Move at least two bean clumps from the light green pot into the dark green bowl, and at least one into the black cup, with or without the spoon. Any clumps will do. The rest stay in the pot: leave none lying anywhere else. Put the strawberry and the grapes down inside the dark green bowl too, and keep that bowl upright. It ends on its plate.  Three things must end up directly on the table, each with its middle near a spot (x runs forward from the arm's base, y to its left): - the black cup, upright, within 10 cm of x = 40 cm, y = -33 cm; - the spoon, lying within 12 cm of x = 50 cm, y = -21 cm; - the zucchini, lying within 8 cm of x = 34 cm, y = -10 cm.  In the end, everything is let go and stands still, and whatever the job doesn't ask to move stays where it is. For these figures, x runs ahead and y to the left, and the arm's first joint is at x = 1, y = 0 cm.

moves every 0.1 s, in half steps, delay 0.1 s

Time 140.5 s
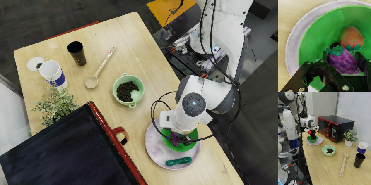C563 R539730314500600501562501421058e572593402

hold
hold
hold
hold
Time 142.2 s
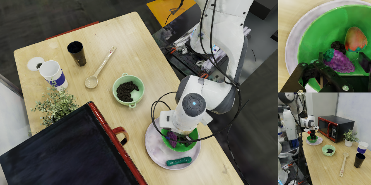C563 R539730314500600501561501421071e573593402

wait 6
R499476501503506500460
R500456503508512500460
R500422503516522498460
R503396503521530498470
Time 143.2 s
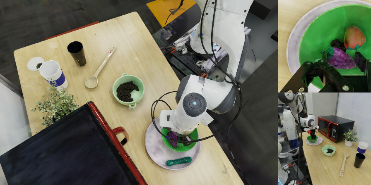C563 R539726314500600503557503418049e573592403

R503394486521530498480
R505404469523530500490
R506442445523530500500
R508476424524530498500
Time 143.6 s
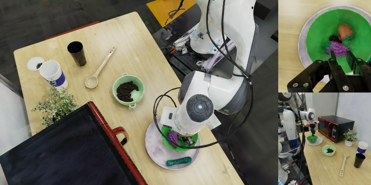C563 R539710312502599511545509411028e574590404

R506504419521524498500
R503528414521522498500
R503538417520520497500
R505538421517520497500
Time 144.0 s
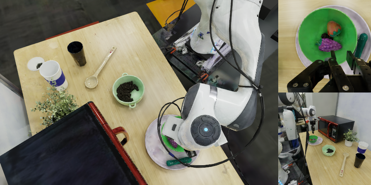C563 R540707301504598521532519407028e573598395

R506532428516516496500
R509526442511512494500
R512522450508510494500
R515520459507510493500
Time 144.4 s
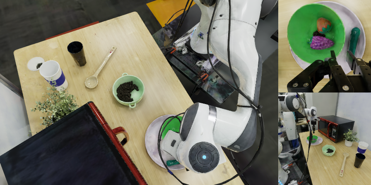C563 R539710294504596526525524406028e571608386

R518520464507508493500
R518520467507508493500
R519520469506506494500
R519520469504506493500
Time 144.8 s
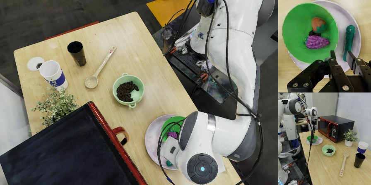C563 R539711290505596528521526406028e571614383

R521520470504506493500
R520518477504504493500
R520516483504502493500
R521514487503502491500
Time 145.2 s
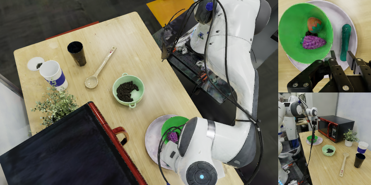C563 R539712288506596529519527406028e570618380

R521512490501500493500
R521510493501500493500
R521510496501500493500
R517510494503500494500
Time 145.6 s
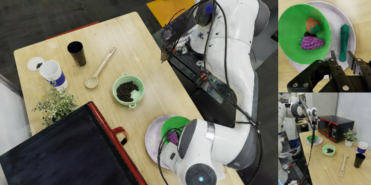C563 R540713287508595529519528406028e570620379

R510508496
R503506497
hold
hold
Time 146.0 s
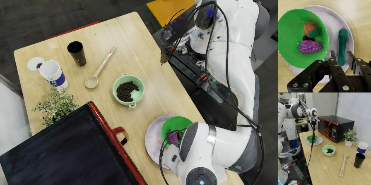C563 R542714287509595530519528406028e571622378

R499496501
R500496503
hold
hold
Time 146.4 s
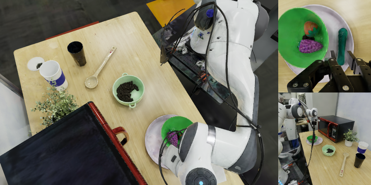C563 R541714286509595530519528406028e571622378

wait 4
R506508503497500503500
R510516504494500509500
R514526503492502511500
R517528505490502516500
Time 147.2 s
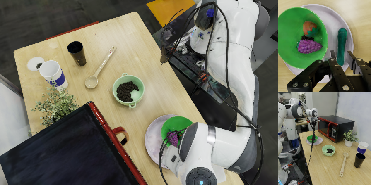C563 R542715286508595529520527406028e571622378

R517526508490504518500
R516524513490504521500
R511522514489504523500
R509524517490504524500
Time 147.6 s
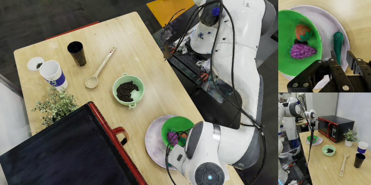C563 R545720285504597525518523405028e574618379

R506534517493504518500
R503544517495504514500
R497532520497502511500
R492518523497502511500
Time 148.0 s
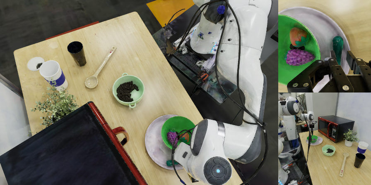C563 R547726287500598522516522404028e577615380

R489504523497502511500
R490494524496502510500
R493490524497502509500
R496490524497502509500
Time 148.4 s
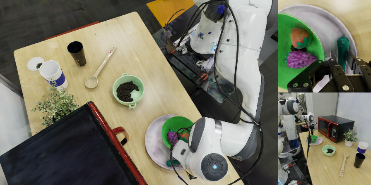C563 R546728290499598522516522404028e577614381

R496492521497500509500
R496494518497500509500
R496496516497500509500
R496496513497500509500
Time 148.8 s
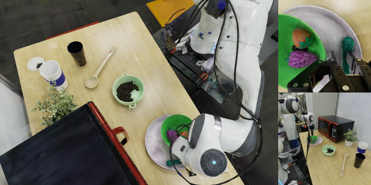C563 R546728292499598522515522404028e577612383

R486496500497500509500
R479496488497500509500
R474496480497500509500
R471496475497500509500
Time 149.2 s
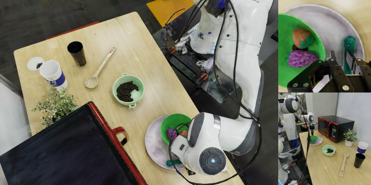C563 R545728292499598522515522403028e577611383

R473500473499498507500
R473504473499498507500
R474508475500498506500
R474508475501498507500
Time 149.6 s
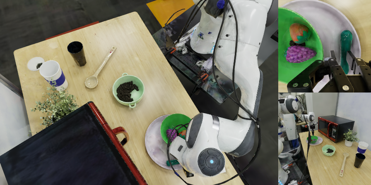C563 R543727290498598520514520403028e576612382

R476506476503498506500
R479506479503496506500
R483506483501496504500
R484506487501496504500
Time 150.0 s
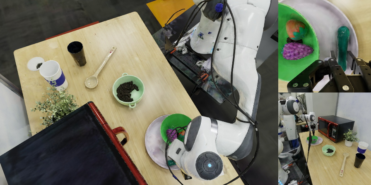C563 R541727288498598520514521403028e575615381

R487504490501496504500
R489504492
R489502492
R493504493
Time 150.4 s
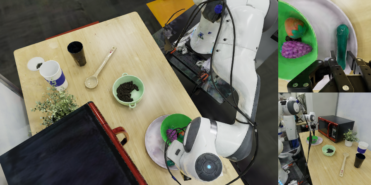C563 R540727287497598521514521403028e575615381

R496504496
R500502497
hold
hold
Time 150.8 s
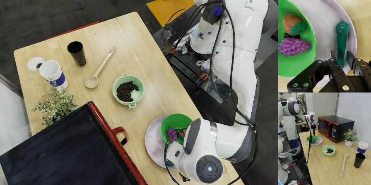C563 R539728287495598521515522404028e575617380

hold
hold
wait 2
R503500500503502500500
R504502501506502497500
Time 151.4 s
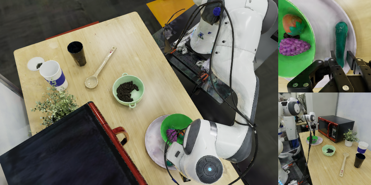C563 R539727287496598521515522404028e575617380

R504504499510502496500
R506508494510502496500
R504512490510502493500
R506514489510502493500
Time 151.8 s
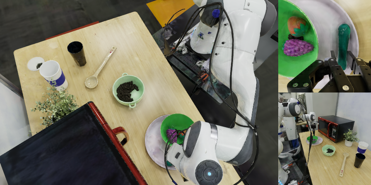C563 R540727288497596526515526405028e574619379

R507520490508502494500
R507526490507502493500
R508524491503502494500
R508524491
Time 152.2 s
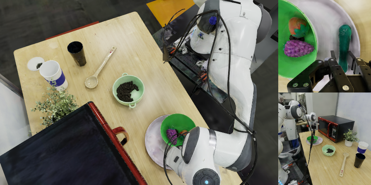C563 R540729288499595532515531406028e573624376

R508522494
R508522497
R510524498
R508522497
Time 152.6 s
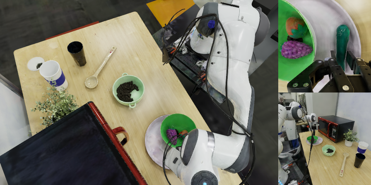C563 R540732289499595532515532407028e573626376

R508516494
R510512493
R508508491
R508508491
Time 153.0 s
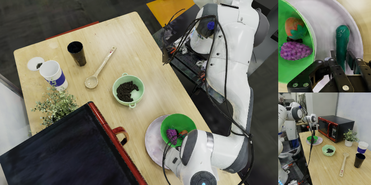C563 R540733289500594533515533407028e573627375

R508508491
R508508491
R507506496
R504504499
hold
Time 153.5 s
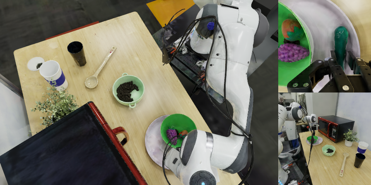C563 R541734288501595531515531406028e572627375

hold
hold
hold
hold
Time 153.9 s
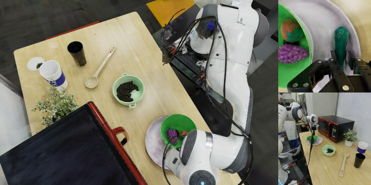C563 R541734288502595531515530406028e572627375

hold
R499498501501500501471
R499498501501500501471
R499498501501500501474
R499498501501500501479
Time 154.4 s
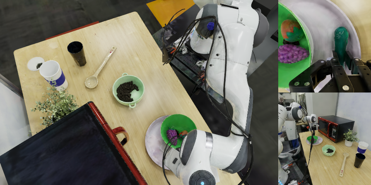C563 R541734288502595531515530406021e573627375

R499498501501500501479
R500498503501500501479
hold
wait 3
R501480496
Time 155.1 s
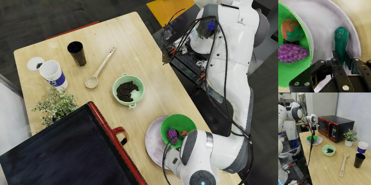C563 R541734288501595531515530406021e573627375

R498460490
R498428482
R498400473
R498378476
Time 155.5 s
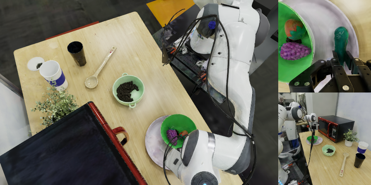C563 R541729287501595531515531406021e573627375

R500366480
R498404487
R497444494
R496482499
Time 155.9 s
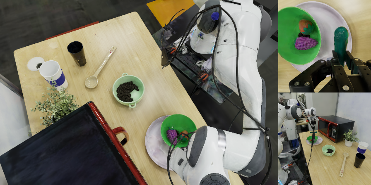C563 R541712284501595531515530406021e573624376

R496502501
R496506501
R496504501
R496504499
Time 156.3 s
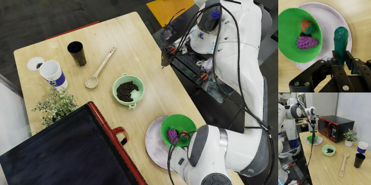C563 R541710284501595531515531406021e573624377

R497502497
R496500496
R497498494
R497498497
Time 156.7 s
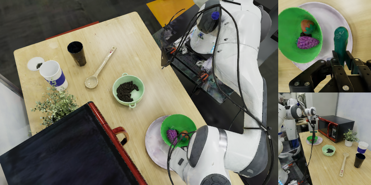C563 R541711284501595532515531406021e573625376

hold
hold
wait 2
R495498523
R491494544
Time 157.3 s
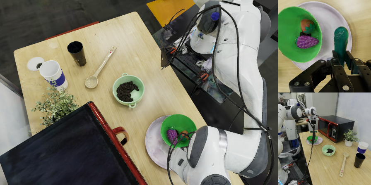C563 R541711284501595531515531406021e573624377

R485490572
R484484594
R488480598
R491480609
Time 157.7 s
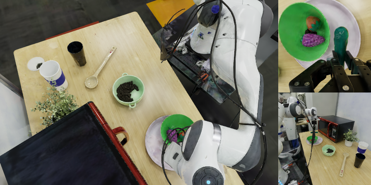C563 R537711290501595532514532406021e573618380

R493484616
R493490622
R497492600
R497494603
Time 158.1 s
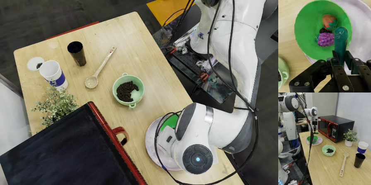C563 R534709302503595532514532406021e573607387

R496496605497496503490
R491498615497496503490
R495498593497496503490
R494496598496496504490
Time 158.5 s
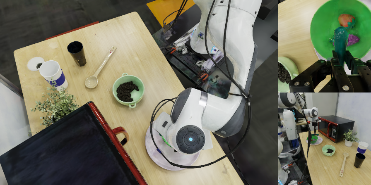C563 R532709314504594533514532406021e574599394

R494496600496494504490
R490498610496494504490
R495496591496496504490
R495496593496496504490
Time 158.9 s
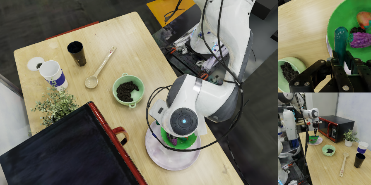C563 R529709326503594533514533406021e574593401

R494496598496496504490
R493498608496494504490
R497498589494494503490
R497498592494494503490
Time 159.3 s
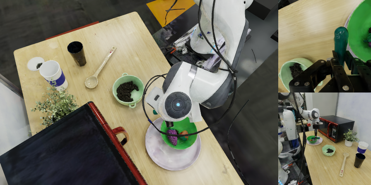C563 R527709337503594534514533407021e574588408

R495498596494494503490
R491498606496496504490
R497498586496496504490
R497498589494496506490
